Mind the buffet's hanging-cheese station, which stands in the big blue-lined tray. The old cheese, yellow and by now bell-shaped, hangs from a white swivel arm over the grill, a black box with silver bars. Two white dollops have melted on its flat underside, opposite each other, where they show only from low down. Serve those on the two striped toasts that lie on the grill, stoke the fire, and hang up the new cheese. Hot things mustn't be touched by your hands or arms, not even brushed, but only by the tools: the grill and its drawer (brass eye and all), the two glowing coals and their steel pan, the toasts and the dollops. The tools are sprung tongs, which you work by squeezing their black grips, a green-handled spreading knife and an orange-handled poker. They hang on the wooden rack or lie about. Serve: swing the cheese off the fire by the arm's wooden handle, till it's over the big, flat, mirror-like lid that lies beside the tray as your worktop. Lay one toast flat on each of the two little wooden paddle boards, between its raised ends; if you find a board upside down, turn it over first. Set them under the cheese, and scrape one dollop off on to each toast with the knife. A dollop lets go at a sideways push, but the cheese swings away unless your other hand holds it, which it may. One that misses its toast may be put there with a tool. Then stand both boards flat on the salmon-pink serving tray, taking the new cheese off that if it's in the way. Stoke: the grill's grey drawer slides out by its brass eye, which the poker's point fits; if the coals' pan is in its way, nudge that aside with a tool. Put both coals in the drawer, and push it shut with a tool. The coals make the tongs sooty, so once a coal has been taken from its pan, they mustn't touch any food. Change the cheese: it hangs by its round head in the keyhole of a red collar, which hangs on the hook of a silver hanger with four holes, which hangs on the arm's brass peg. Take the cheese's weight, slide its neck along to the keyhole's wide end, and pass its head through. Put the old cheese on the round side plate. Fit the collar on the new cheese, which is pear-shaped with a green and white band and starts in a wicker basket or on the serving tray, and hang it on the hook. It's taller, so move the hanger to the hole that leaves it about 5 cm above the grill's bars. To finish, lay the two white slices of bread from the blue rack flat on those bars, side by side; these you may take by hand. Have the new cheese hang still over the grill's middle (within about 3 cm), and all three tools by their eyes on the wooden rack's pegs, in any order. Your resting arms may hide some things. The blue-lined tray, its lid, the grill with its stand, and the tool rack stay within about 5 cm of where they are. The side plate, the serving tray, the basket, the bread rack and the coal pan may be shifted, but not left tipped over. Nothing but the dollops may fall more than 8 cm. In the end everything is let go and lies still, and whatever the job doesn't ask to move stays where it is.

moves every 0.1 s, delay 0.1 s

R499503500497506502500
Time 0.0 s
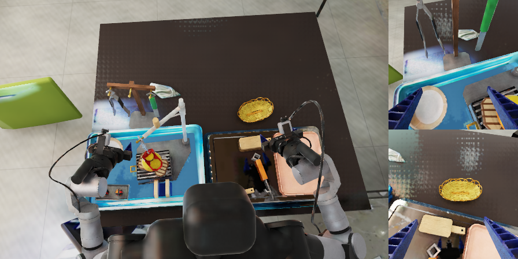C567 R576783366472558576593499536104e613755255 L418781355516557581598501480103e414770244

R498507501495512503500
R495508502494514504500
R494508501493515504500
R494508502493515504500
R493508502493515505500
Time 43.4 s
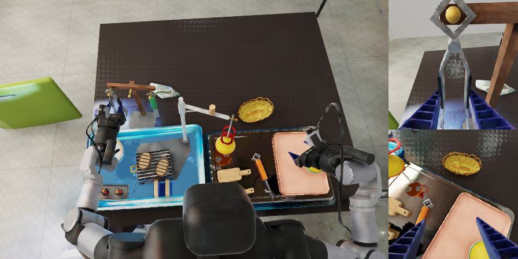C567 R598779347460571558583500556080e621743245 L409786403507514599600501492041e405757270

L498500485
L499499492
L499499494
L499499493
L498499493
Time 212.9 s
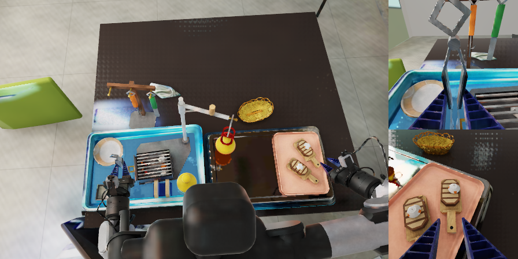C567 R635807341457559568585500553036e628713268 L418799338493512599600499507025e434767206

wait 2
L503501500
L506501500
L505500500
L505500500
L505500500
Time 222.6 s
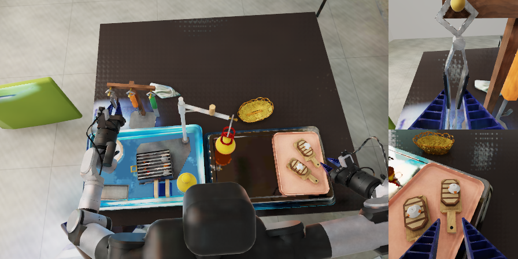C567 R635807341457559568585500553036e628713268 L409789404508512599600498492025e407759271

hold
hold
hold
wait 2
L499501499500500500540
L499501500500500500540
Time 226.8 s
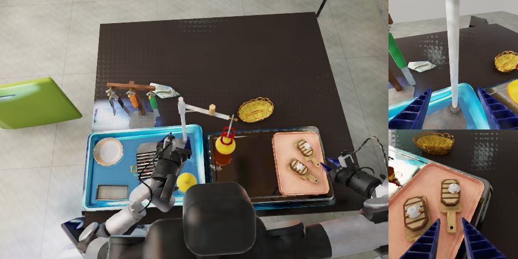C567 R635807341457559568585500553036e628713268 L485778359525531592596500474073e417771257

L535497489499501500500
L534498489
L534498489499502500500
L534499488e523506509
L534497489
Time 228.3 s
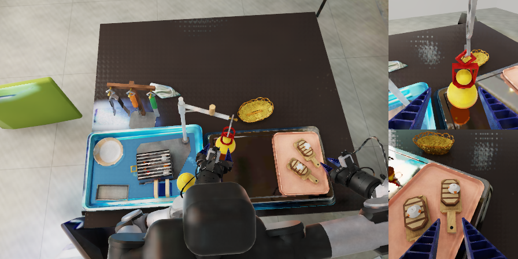C567 R635807341457559568585500553036e628713268 L522777347528535589595498470078e446776268

L507498499
L507500498
L507499498
L506499498e501493514
L506499498e500492517
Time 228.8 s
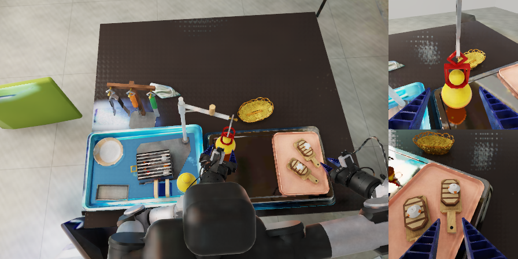C567 R635807341457559568585500553036e628713268 L525776346528535589595498470078e447775273

L504499499
hold
hold
hold
L503505509
L506510519
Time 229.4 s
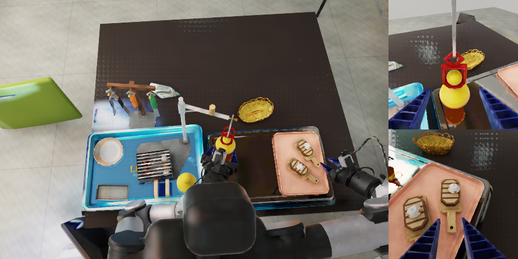C567 R635807341457559568585500553036e628713268 L527777346529534589595499469078e447772277

L506512522
L506510519e499490518
L504508515500501501500e498488519
L503504513
L503504510
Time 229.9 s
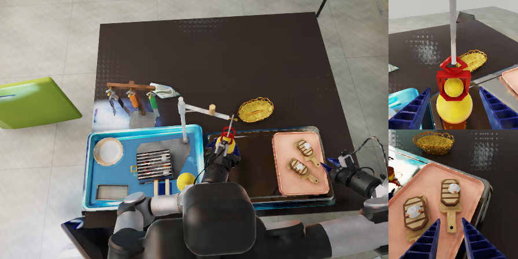C567 R635807341457559568585500553036e628713268 L530782355529535589595500469078e447769283

L503503509
L502502506e499492511
L501501504e498491513
L501501505
L502503505
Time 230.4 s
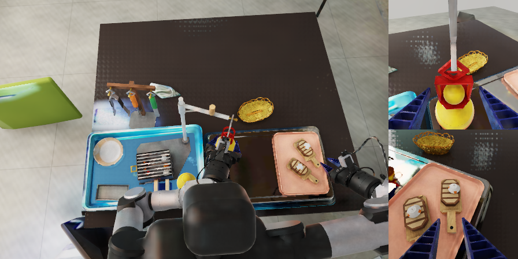C567 R635807341457559568585500553036e628713268 L530783358529534589595500469078e447766287

L502503506
L502502506e501493509
L501501504e499492510
L500500501501500501460
L500500500500500500460
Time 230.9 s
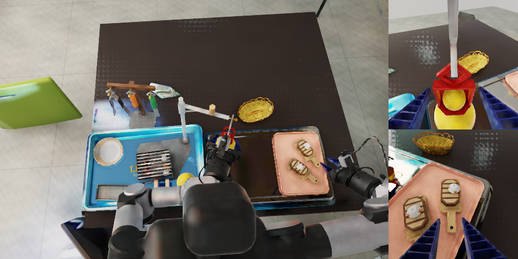C567 R635807341457559568585500553036e628713268 L531784360529534589595500469065e447764289

L500500500500500500460
L500499500500500500460
L500499500500500500460
L500499500500500500460
hold
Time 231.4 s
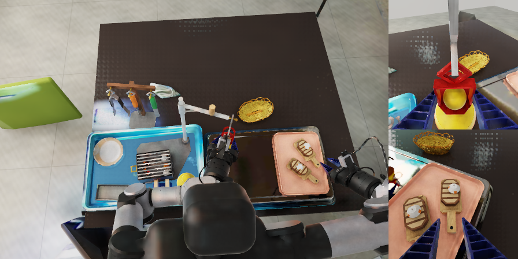C567 R635807341457559568585500553036e628713268 L531784360529535589595500469053e447764289

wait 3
L500497501
L500495501
L499492497
L498491493
L498491492e497493507
L498492492e497492508
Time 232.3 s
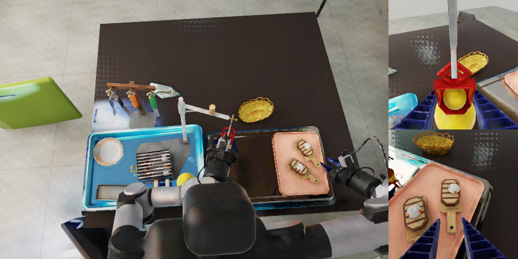C567 R635807341457559568585500553036e628713268 L530781358529535589595500469053e447764290

L499489492
L498490491
L497494489
L497498489
L497500490e497498502
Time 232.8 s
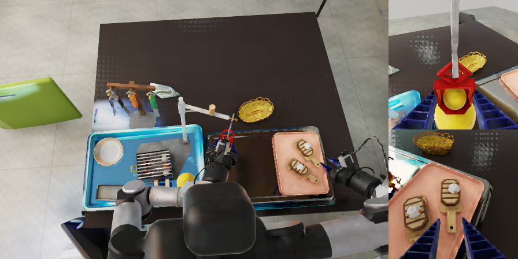C567 R635807341457559568585500553036e628713268 L529778353529535589595500469053e445762291

L497500492e497497503
L498499493
L499499494
L498500495
L498500494
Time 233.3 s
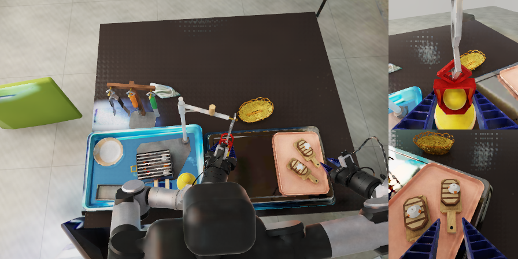C567 R635807341457559568585500553036e628713268 L528778350529535589595500469053e444762291

L498500495
L499500497
hold
hold
hold
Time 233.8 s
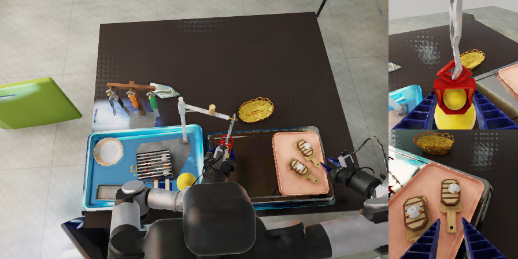C567 R635807341457559568585500553036e628713268 L528777348529535589595500469053e444762291

L499503501
L500505501
L501506501500499500490
L501505502501499499490
L503505503502500499490
L502505504502500500490
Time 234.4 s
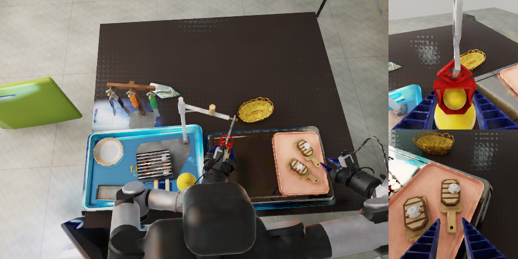C567 R635807341457559568585500553036e628713268 L528780349529533590595500470053e444763290

L501505504502500500490
L502504502
L502503503501500500490
L502502505502500499490
L503501505e501495505
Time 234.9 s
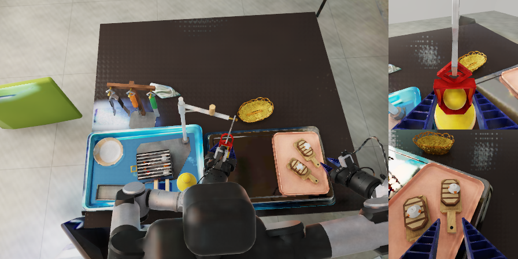C567 R635807341457559568585500553036e628713268 L529781352529530591595500470052e444763290

L503502505502500500490e502494506
L502500506
L503501506502500500490
L504500506
L503501506502500499490
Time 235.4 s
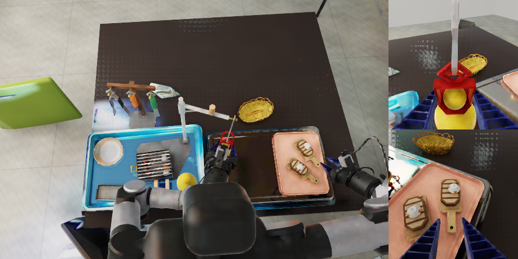C567 R635807341457559568585500553036e628713268 L530782354529527592595500470052e445762291

L503500506
L503501505502500499490
L504499505503501499490
L503500506e502495506
L503500506502500500490e503494506
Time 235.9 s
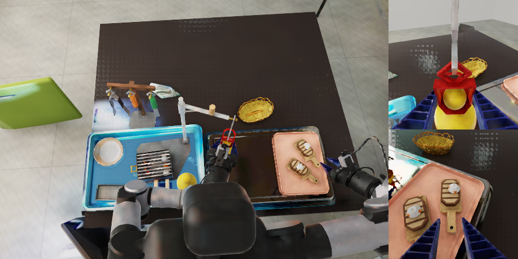C567 R635807341457559568585500553036e628713268 L531782357530524593595499469052e446762292

L502499507503500500490
L503500506503500499490
L502500505
L503500504
L503499505502500500490
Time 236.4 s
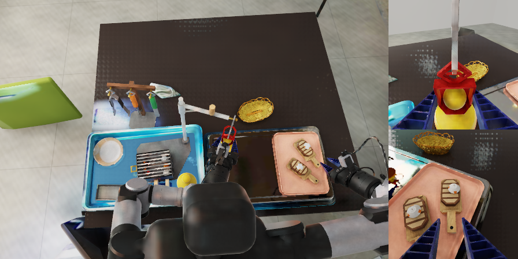C567 R635807341457559568585500553036e628713268 L532783359529520593595500470052e446761293

L503498506
L503499506502500499490
L503499505
L501500503e501495505
L501499501e501495505
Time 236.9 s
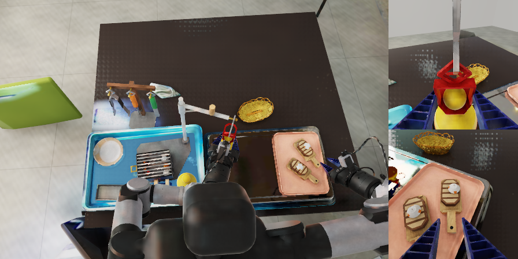C567 R635807341457559568585500553036e628713268 L533782362530518594595499470052e447760293

hold
hold
hold
L501498503
L502497504
L503495505
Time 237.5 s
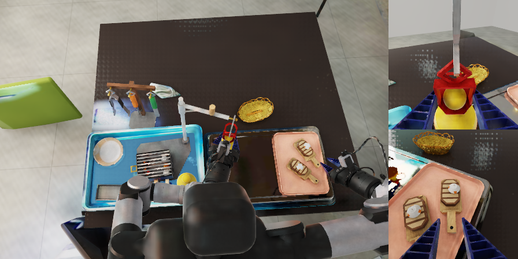C567 R635807341457559568585500553036e628713268 L533782363529518594596500470052e448759295

L504495504
L504495504
L503496504
L503495504
L503495504e502492507
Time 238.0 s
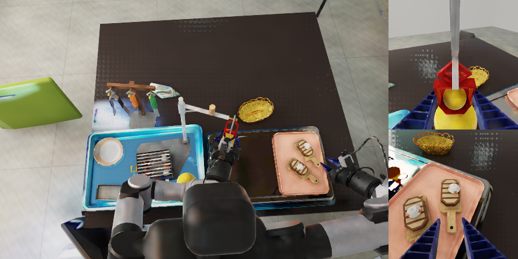C567 R635807341457559568585500553036e628713268 L534780365529518594595500470052e449758296

L503495504e502492507
L502495505
L501496505
L501495505
L502495505
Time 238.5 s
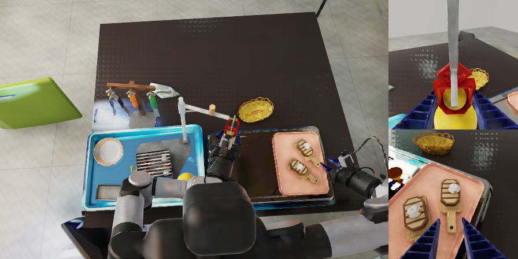C567 R635807341457559568585500553036e628713268 L535778367529518594595500470052e450755298

L501496504
L502497504
L503498505
L503498506e502493506
L503498506e502492506
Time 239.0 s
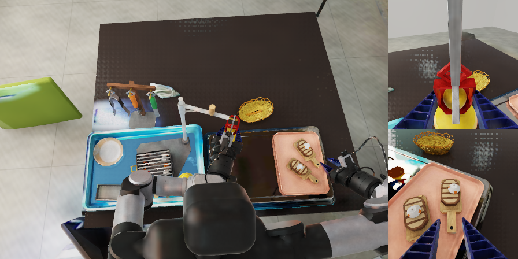C567 R635807341457559568585500553036e628713268 L536777369529518594595499470052e450754299

L502498504
hold
hold
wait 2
R490498506502502499500 L497509501
R480495513503504499500 L493518502
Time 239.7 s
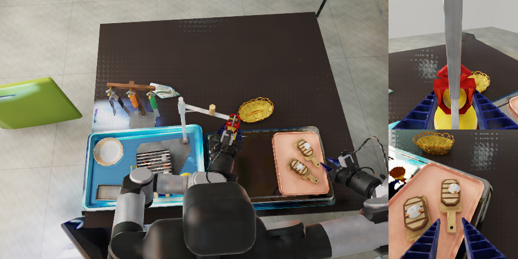C567 R634807342459559570585498552036e628711267 L536777370530517594595499470052e449753300

R471493516503505499500 L482520504
R469494517504506499500 L475516506
R467494516504506500500 L470509502499500501490
R468494515504505499500 L469506496
R469493516504505499505 L470503488496500501490
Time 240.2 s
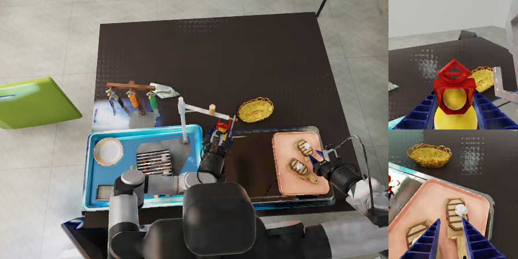C567 R620804352468554578590491542036e628705266 L524784372530518594595500470052e440753298

R468494517503506499505 L471502481494500502490
R468494517503506499505 L472498479495501501490
R467493516504505499500 L471499479495501501490
R467494516504505500500 L470501479495500502490
R467493517504505500500 L471500480495500501490
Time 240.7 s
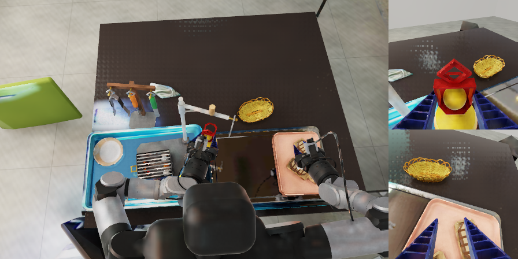C567 R605801360480549585594485531042e628706267 L508784362529528591595500469052e424749295

R466490518503504500500 L469501483495500501490
R466489516502503501500 L467501485496500501490
R467487514 L466501488
R468487512501501502500 L467502490498499501490
R468485512500500503500 L465502494
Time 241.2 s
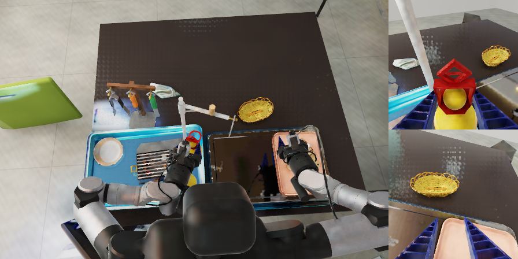C567 R590796368485546587595484525042e627710272 L491784355528533590595500470052e408743289

R467484510499499503500 L465501496
R469481509498497504500 L464502497500499500490
R469481507497496505500 L465503497
R472479506497495504507 L465503497499498500490
R470478504496494505507 L463502498
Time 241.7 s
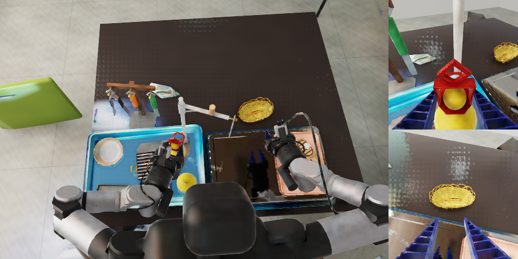C567 R573787372477549584595493531045e625707276 L473785354527534590596500472052e395733279

R472476502497493505500 L465501498
R473474501498491505500 L463502499500499501490
R476474498498490505500 L463503499
R477473497500489505500 L463502499500498501490
R479472494501486505500 L462502498
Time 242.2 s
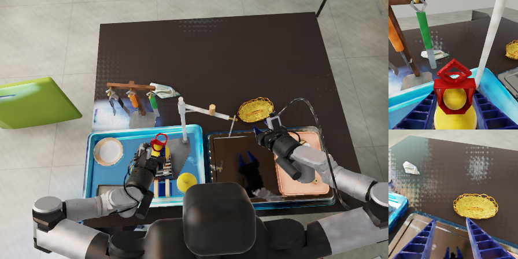C567 R559774371458550576588503547049e625700276 L455785353525534590596500473052e387723269

R482472492502485505500 L463502498
R487471491504485505500 L462503499500498501490
R488472488505483504500 L462503499
R491474487505483504500 L463502501500498501490
R492473487505484505500 L461502503500497501490
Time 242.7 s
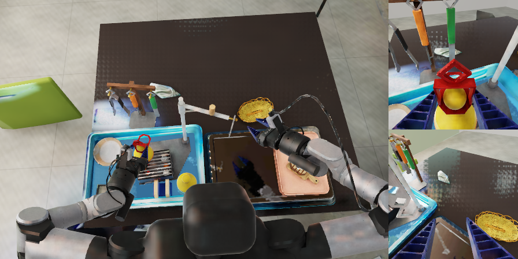C567 R550760365432541561569506572049e625695272 L437786353524534591597499475052e383714261

R492474487506484504500 L463502509500495501490
R492474487506483504500 L464503513500494501490
R492474487506483504505 L466503515500494500490
R492473487506483504505 L465504516501494501490
R491474488506484504505 L466507512501495501490
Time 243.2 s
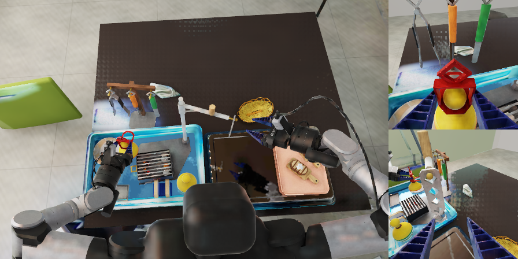C567 R545747357413529539542503591053e625694271 L419788359515534593599499484052e383712259

R492476489505486504500 L467511508500497501490
R495486495503492502500 L466516504
R499495500 L466517503500498501490
L478511501
L482509500
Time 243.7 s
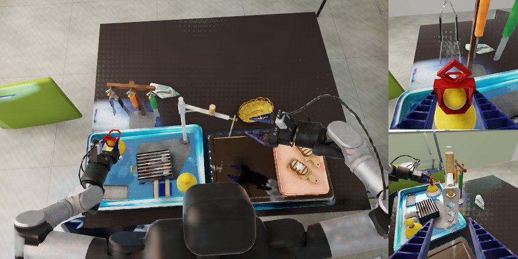C567 R543741354408525529530500595055e625696273 L405794362511534593599500488052e383715259

L482509501
L478511500500498501490
L485507500e500508496
L489505500
L489504500
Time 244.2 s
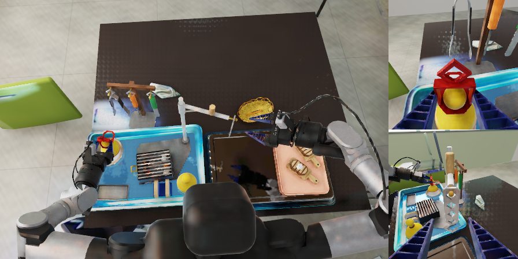C567 R543741354408524529530500595055e625696273 L398798362511534593599500488052e383718258

L490505500
L492504500
L492504500
L493504499
L493504499
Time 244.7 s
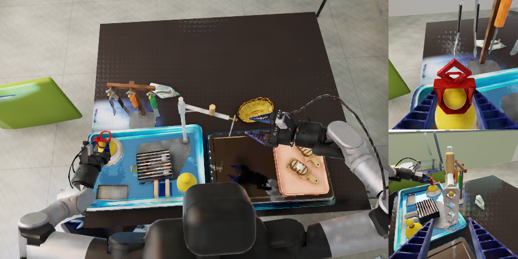C567 R543740354408524529530500595055e625696273 L395800363511534593599500489052e383720258

L493503499500499500490
L495502499
L497501499
L498501499
hold
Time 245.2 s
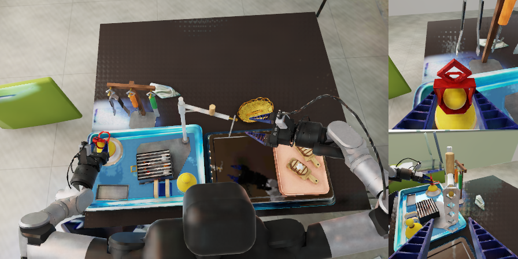C567 R543740354408524529530500595055e625696273 L393801363510534593599500489052e383721258

hold
hold
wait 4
L500510500
L500520500
L500523499
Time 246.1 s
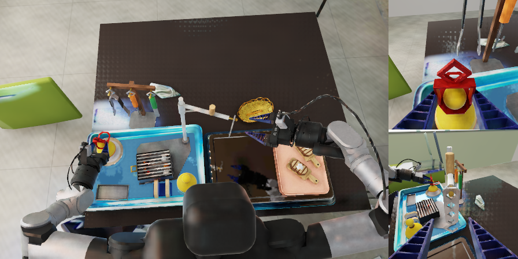C567 R543740354408524529530500595055e625696273 L393805362510534594599500489052e384723259

L499520499
L499514500
L499511499
L498506497
L499507492
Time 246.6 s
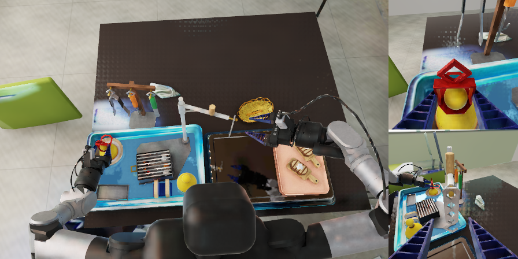C567 R543740354408524529530500595055e625696273 L393811362510533594599500489052e385729260

L499505488
L499503485
L498502484
L498502485
L499499487
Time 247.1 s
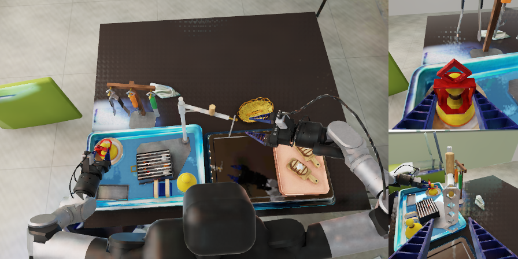C567 R543740354408524529530500595055e625696273 L392812356510533594599500490052e385728258

L500495489
L500489494
L500485497
L500483499
L501483500
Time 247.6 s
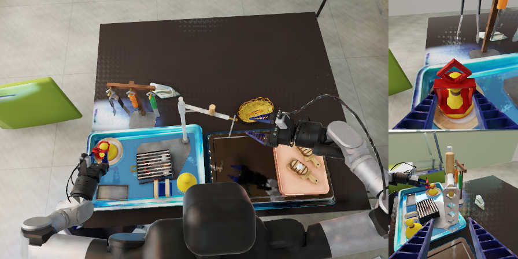C567 R543740354408524529530500595055e625696273 L392806353510534594599500489052e383722255

L501482500
L502481501
L502489501
L502497501
hold
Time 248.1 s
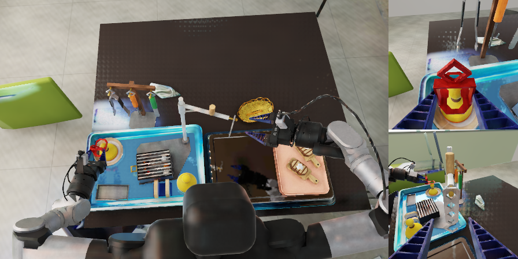C567 R543740354408524529530500595055e625696274 L392799353510534594599500489052e382716254

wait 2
R491503503
R483506506499499501500
R478507506
R482506507500499500500
R485505505
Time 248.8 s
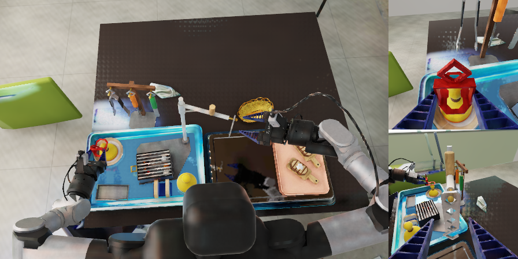C567 R536743356407524528529500596055e624700277 L392799353510534594599500489052e382716254

R488504504
R491505503499499500500
R492504502
R495503502
R495503502
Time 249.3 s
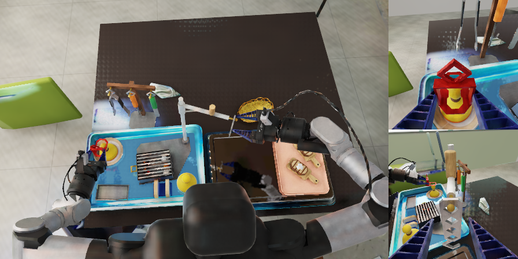C567 R531744358407524526527501596055e623703281 L392799353510534594599500489052e382716254

R494504502
R494504502
R494504501
R496503501
R497502500500500500460
